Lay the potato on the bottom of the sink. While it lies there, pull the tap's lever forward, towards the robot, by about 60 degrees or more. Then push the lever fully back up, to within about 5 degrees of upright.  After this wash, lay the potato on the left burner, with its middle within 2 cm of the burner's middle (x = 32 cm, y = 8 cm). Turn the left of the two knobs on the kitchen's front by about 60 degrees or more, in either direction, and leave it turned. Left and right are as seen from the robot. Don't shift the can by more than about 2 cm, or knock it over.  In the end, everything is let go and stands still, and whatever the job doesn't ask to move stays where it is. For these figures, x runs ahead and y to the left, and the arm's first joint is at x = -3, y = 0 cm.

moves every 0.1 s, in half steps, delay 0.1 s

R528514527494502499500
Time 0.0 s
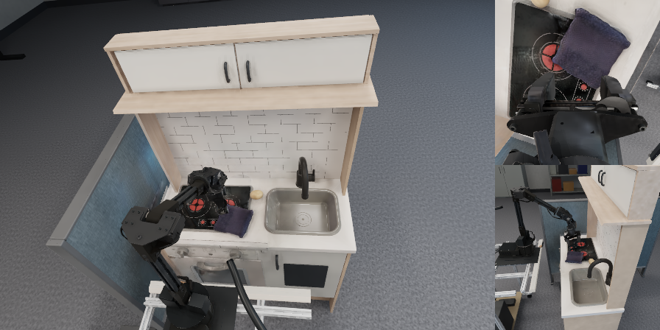C547 R461683378498599516516516403056

R560534551487504499500
R576550559484506499500
R582556556482506500500
R582554556483506497500
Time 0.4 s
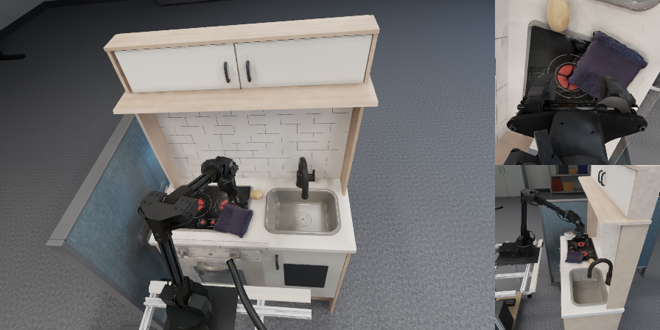C547 R470686390498599512514512402056

R579554555483506497500
R561544538485504499500
R543536521489502498500
R526522505493502497500
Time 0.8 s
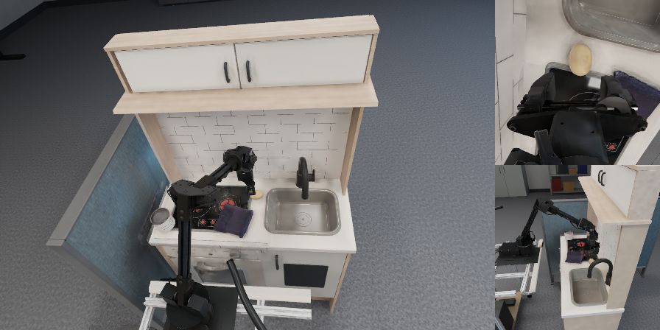C547 R482692401498600504511505401056

R514516497
R510512492
R510510492
R509512492
R509512494
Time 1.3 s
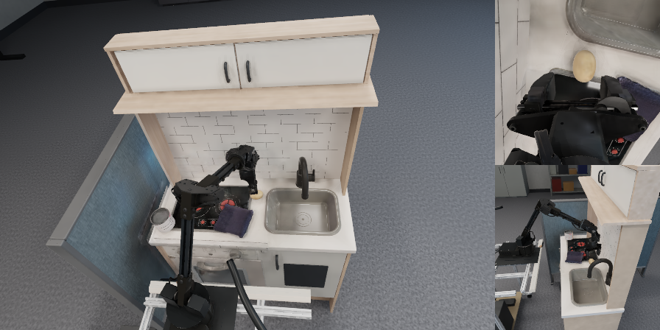C547 R483693402499600504511504401056

R507510494
R505506497
hold
hold
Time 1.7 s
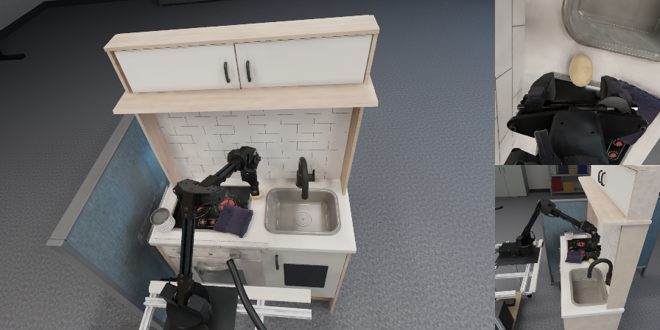C547 R484694401499600502511502401056

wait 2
R500506498500510500500
R503512497500522500500
R504514499500526500500
R504514501500526500500
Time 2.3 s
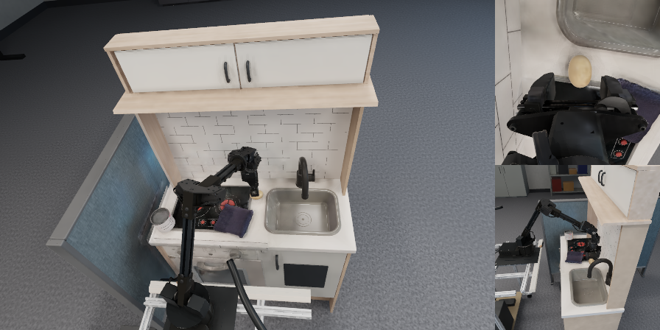C547 R484695401499600501502501400056

R502532502500516500500
R502548502
R498548500
R497540497
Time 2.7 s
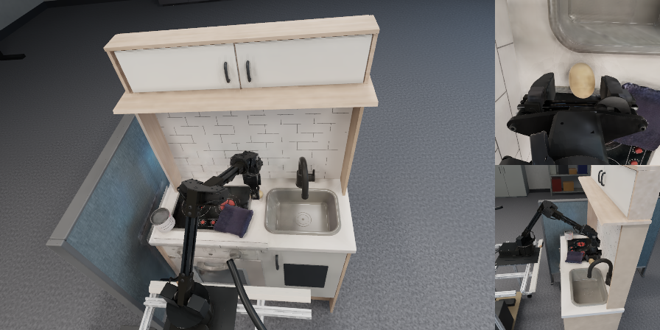C547 R485702401500600502493502400056

R498522498502500500465
R498510498502500500465
R498502500500500502478
R498500500500500502491
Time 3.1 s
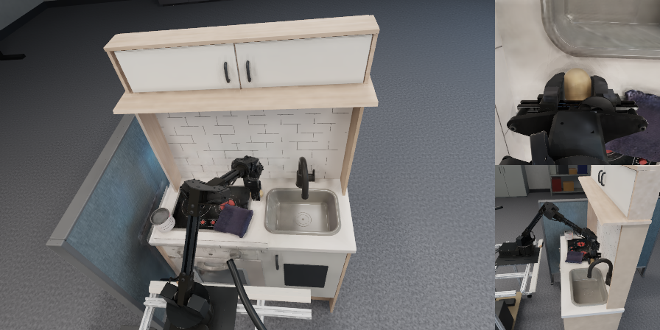C547 R485706401500600501492501400031

R498500500500500500491
R498502500500502500491
R498460500
R498422500
R500436502
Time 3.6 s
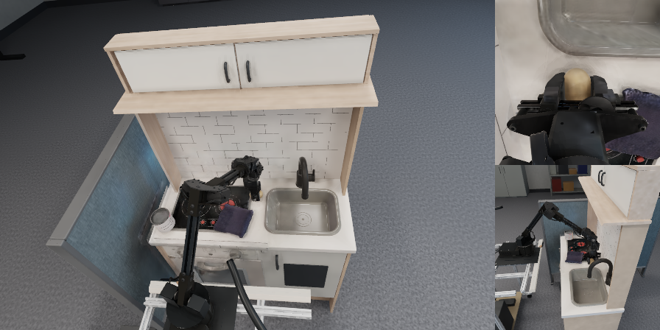C547 R485704400499600499493499400031

R504462507506500499490
R501488504
R502492502
R500492502
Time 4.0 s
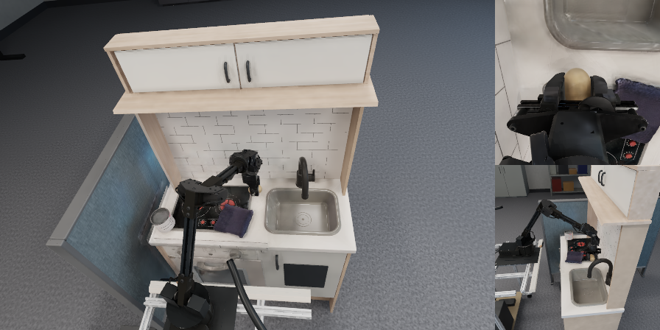C547 R485698400499600500493500400030

R500492502
R502494502
R500496502
hold
hold
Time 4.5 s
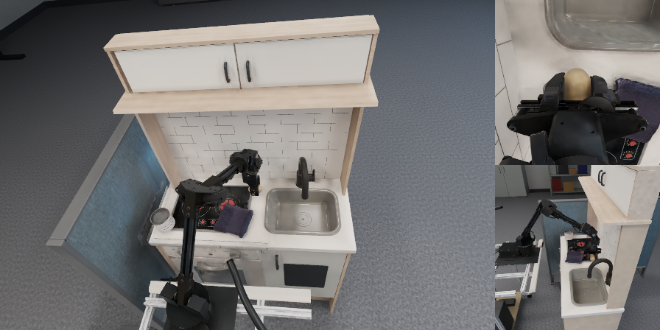C547 R485697400499600500493500400030

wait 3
R512496471502540500490
R524492442506578499490
R535490425506592501490
R535492423507592503490
R536494429507592503490
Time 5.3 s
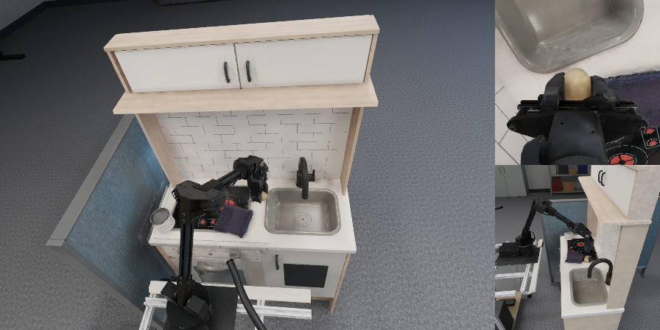C547 R490695390500600503444502417030

R537496433507592505490
R547498441507594505490
R552502446505592505490
R558504455506592507490
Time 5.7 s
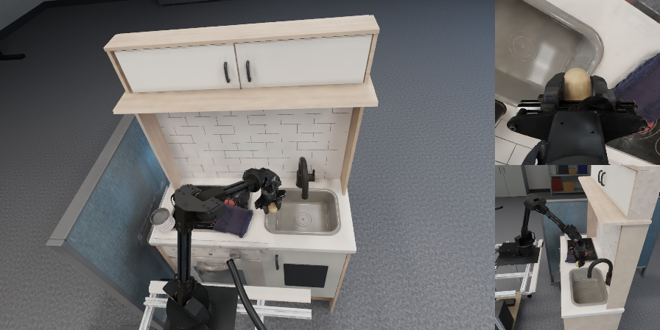C547 R498694377500600507404502471030

R561506462506592507490
R569510471506592509490
R575512480508592509490
R577518479506592509490
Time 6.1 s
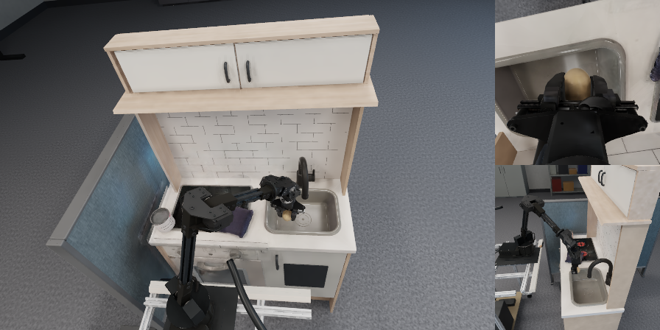C547 R511693371501599511407496537030

R577520479504590511490
R578520490505590513490
R574524494503592516490
R559534526497588517490
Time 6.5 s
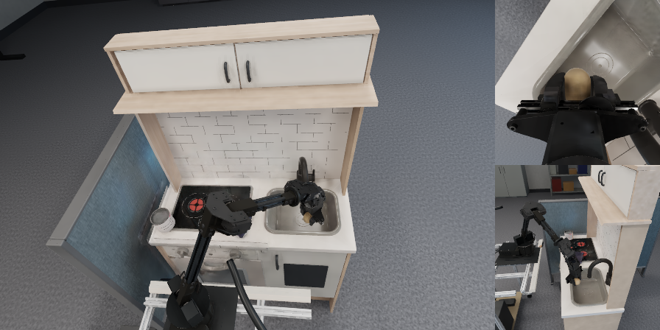C547 R527695368502599515451488586030

R545540556494582518490
R520562573488560513490
R500576584486538509490
R485596563491516508490
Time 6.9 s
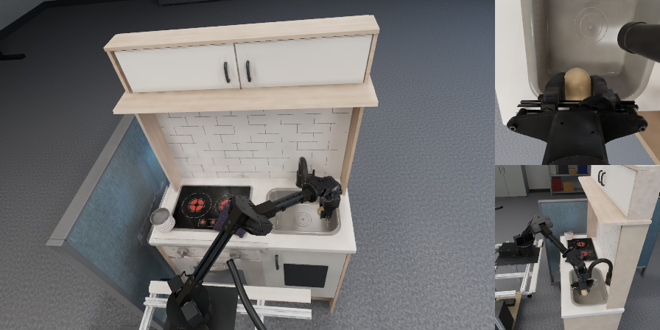C547 R537701377500599512508488599030

R485606534
R490582510
R493552504
R497530505
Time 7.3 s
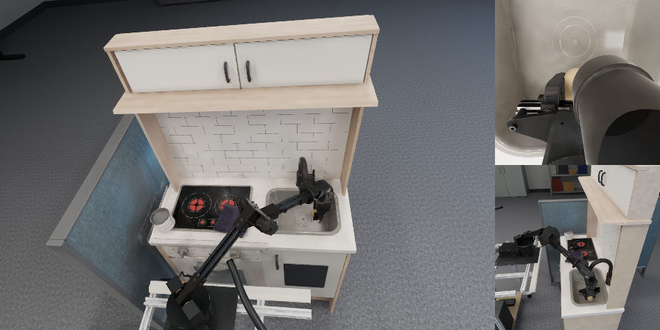C547 R534717384496600509510492599030

R499520504
R497516503500500500527
R497514503498500500527
R497512503498500500518
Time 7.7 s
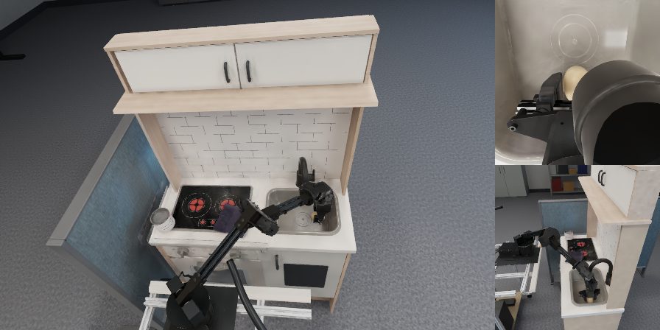C547 R535718384497600509510491599046

R495512503
R497510503
R495510503
R498508500
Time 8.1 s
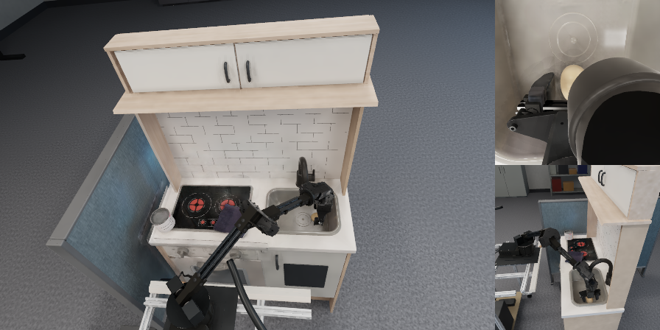C547 R535719384497600509511491599055

R500504498
R498504500
hold
hold
hold
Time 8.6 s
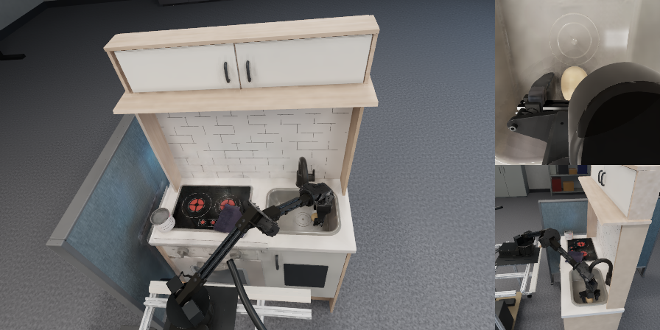C547 R535720384497600509511492599055

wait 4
R499460496
R499418494502500500500
R499402515518504500495
R501398535535508503495
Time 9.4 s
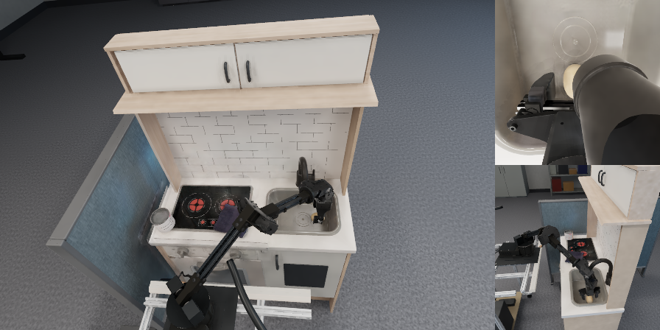C547 R534712385497599510511490599055

R496420546542508507489
R496436550544508507492
R502440549546508506488
R502440549547506508492
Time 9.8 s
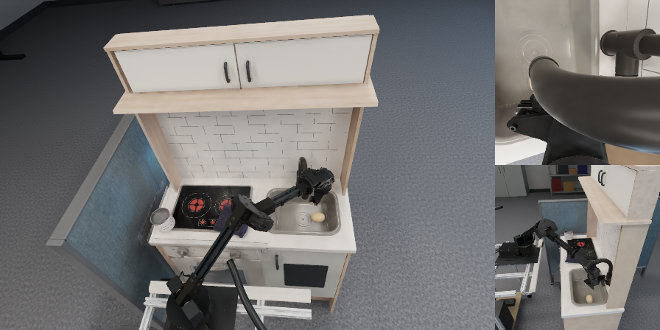C547 R532698395493592538518463591042

R503438551547506508488
R505438550546506506492
R505456542533502501495
R506480529520500498500
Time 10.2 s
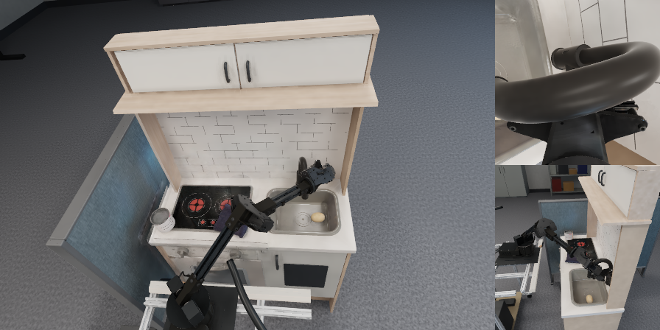C547 R531688405488576564525440576029

R508490517509500496500
R503500505
hold
R502496502
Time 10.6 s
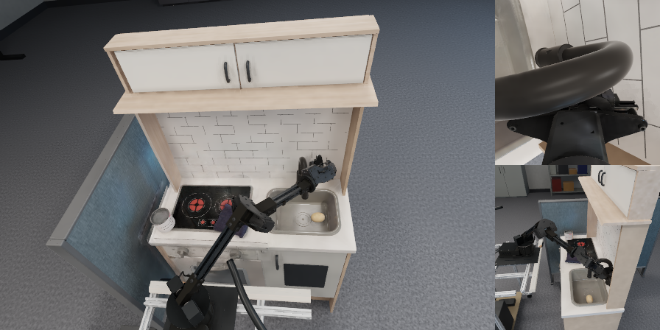C547 R532686408489572569525435572029

R502496502
R502496502
hold
R502510510
R503522522
R501532512
R496536501
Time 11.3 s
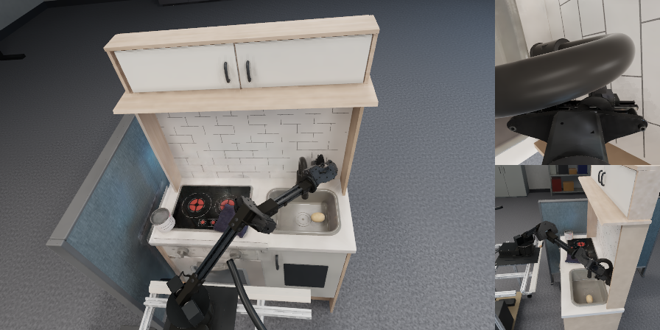C547 R534688409491571570524434571029

R493534485515500501492
R492532473527500500491
R495520475515502503495
R497522474513500501500
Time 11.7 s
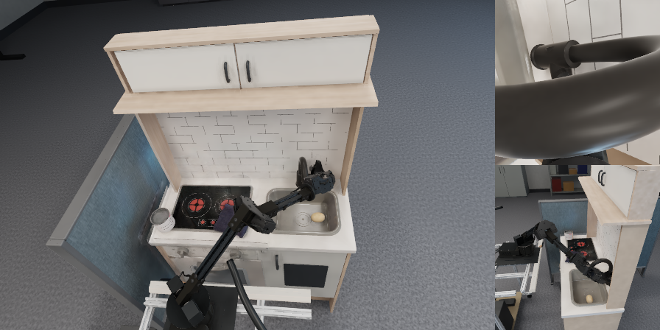C547 R533692409492562578522424562021

R495528475518500500500
R496532472517502504500
R497528478509502504500
R496530480505502505500
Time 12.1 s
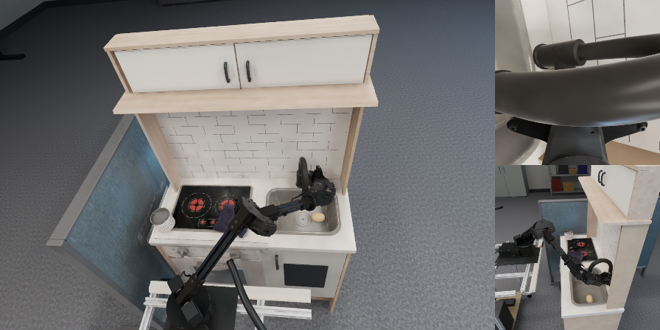C547 R533693407492549587519415550021

R496534482507500505500
R495532485509500504500
R494534483509500504500
R493530485509500504500
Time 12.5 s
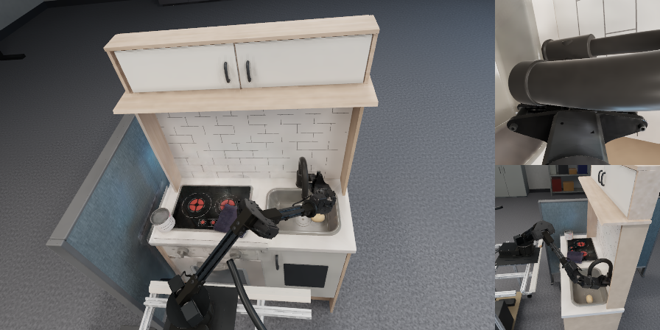C547 R533696405494544590518412544021

R494526489507500505500
R492518491
R494516491
R494516491
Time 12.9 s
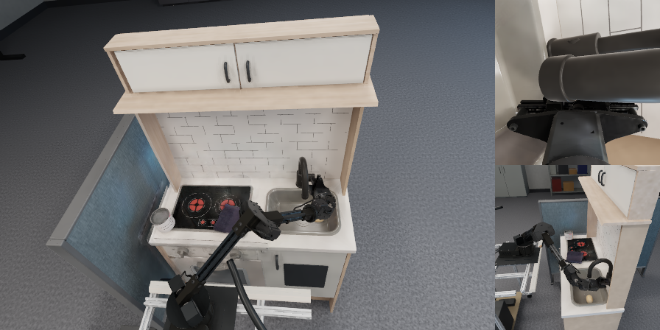C547 R533697404494539592518410539021

R494516491
R494516491
R496512493
R497508497
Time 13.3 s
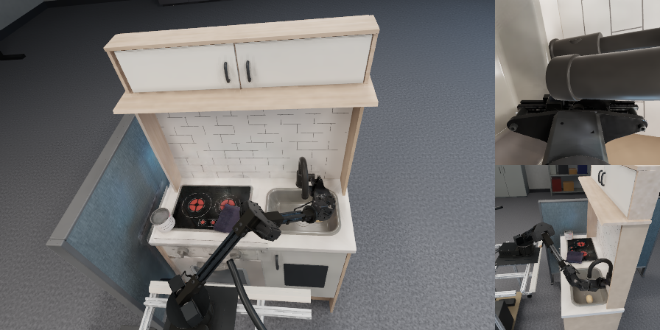C547 R533698404494539592520410539021

R498504498
hold
hold
hold
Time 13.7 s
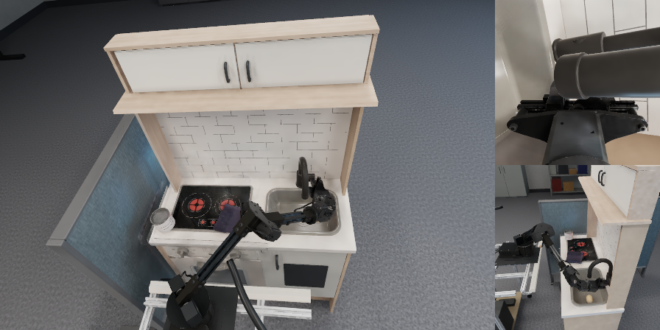C547 R533699403494539592520410539021

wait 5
R497470513496500501500
R493438526492498502500
R498436527485498499500
R505438525483500496500
R508440535476500495500
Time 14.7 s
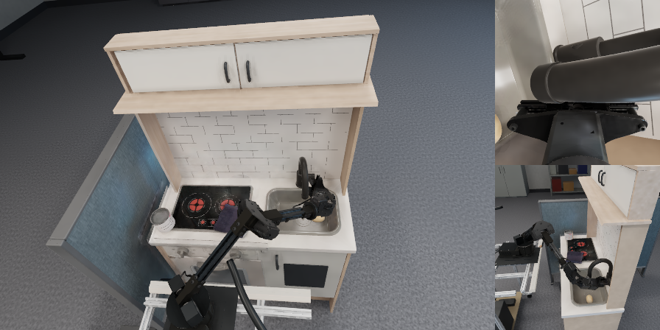C547 R531697403489549586526418550021

R507444541470502494500
R505448542482500492500
R500460539494498493500
R499474533495498497500
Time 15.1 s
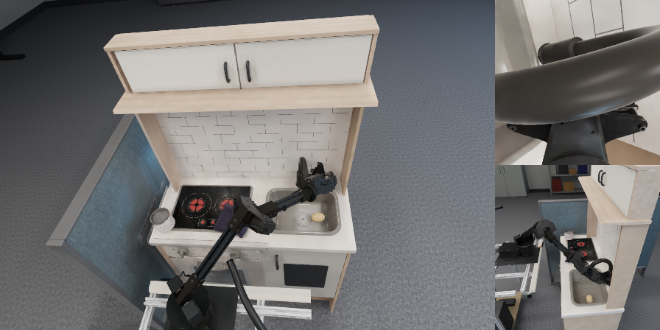C547 R533691407491566575526429566021

R498478531493498497500
R497478531493498497500
R496478529
R495480526
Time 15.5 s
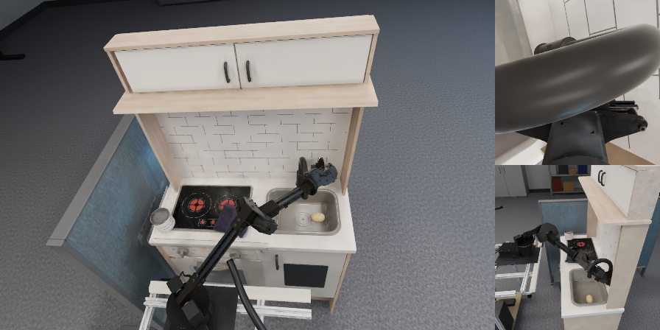C547 R534690409490571569527435571021

R494482520
R494480518
R493480516
R494478518
R494482518
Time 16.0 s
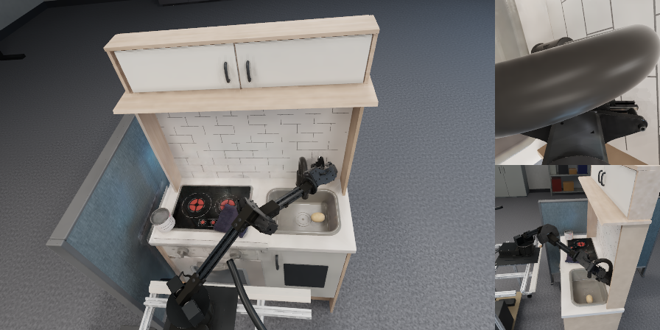C547 R534690410490571569527435571021

R495484513
R496488509
R497492507
R499496504
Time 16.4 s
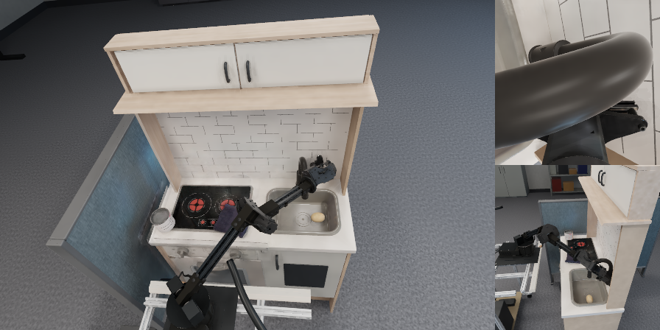C547 R533690411490571569526435571021

R498494502
R498496502
R498498502
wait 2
R504486462493500497509
R508474425489500496509
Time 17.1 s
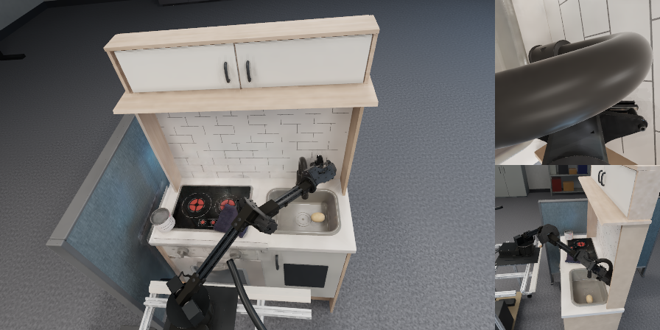C547 R533690411489572569525435572023

R520496402469496490521
R532532393452496486516
R534564390445496489518
R524574403443496492511
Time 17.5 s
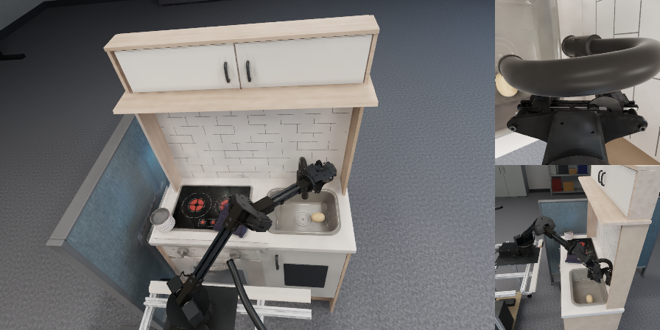C547 R534689398494586551513450586046

R513584426446494495507
R502598442446492497500
R501582457461494500500
R499552476476496501500
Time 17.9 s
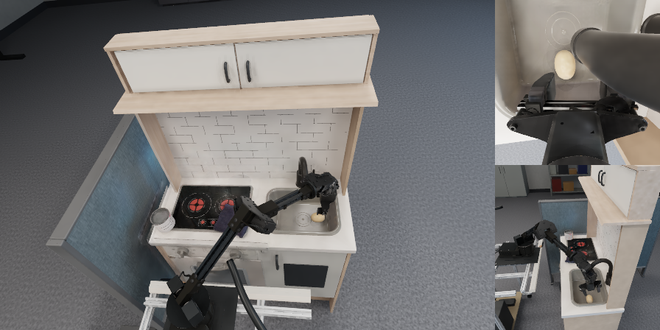C547 R536705385499598517507483598055

R503524483486500501500
R504514481493504504500
R504508483497504503500
R504508483
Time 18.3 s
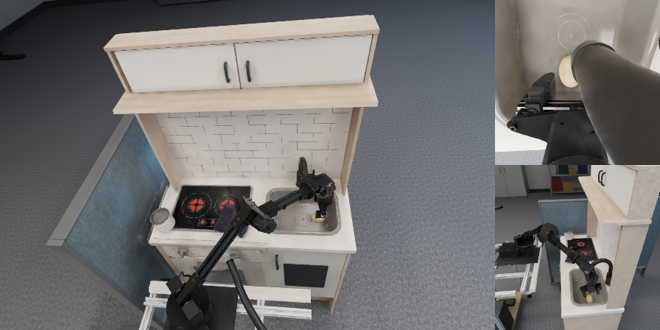C547 R535709385499599511505489599055

R506508480497504503500
R506508482
R505506487
R504504489
R501504494
R501502496
R503500497
R501500496
R501502496
hold
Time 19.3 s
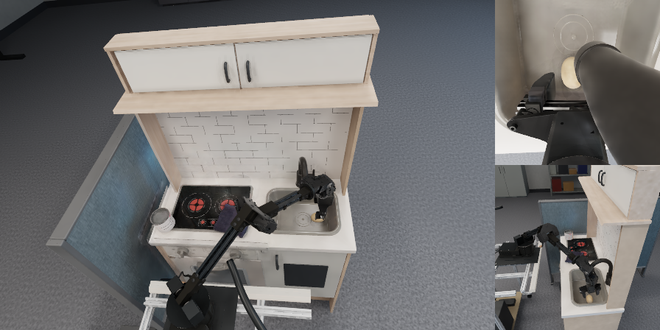C547 R535710384498599510505490599055

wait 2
R498530500
R498556500500502500500
R498554500
R496540501
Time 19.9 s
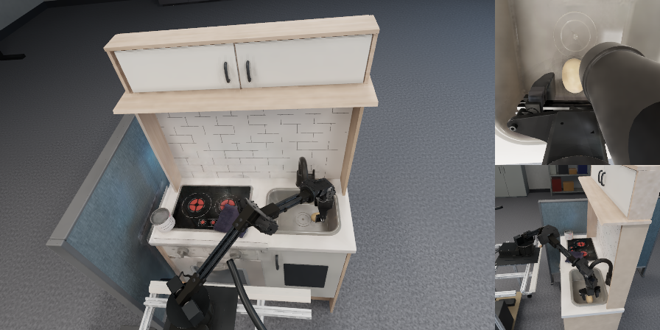C547 R535715384497600509506491599055

R499528506
R501518506502500498466
R499510504500500498466
R499500506502500498479
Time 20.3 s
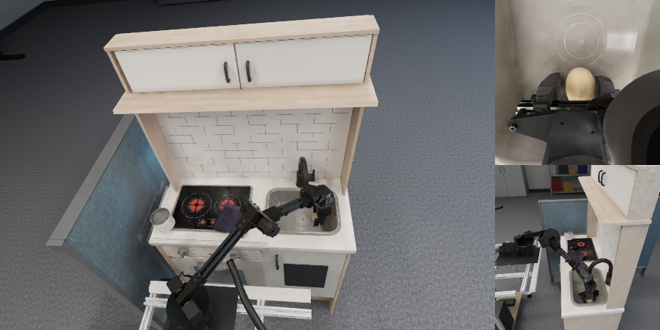C547 R535721383496600508507492599036

R502498508503498497492
R502500508502498498492
R500500508502498498492
R502458502
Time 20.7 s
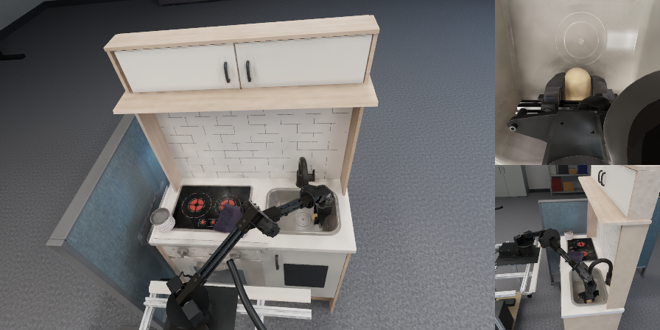C547 R535721383497600508507492599030

R503418497
R502434498
R502468502
R497496497
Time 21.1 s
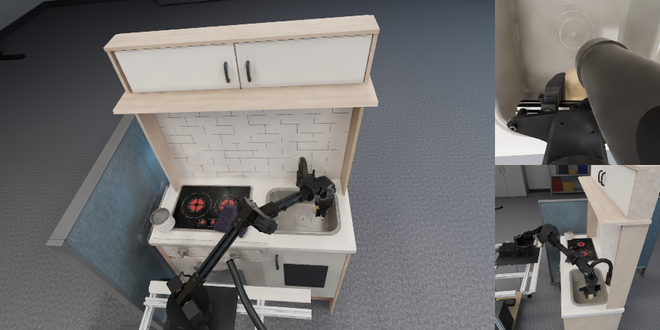C547 R536711384500599511506489599030

R495502495
R497504495
R495504495
R497502497
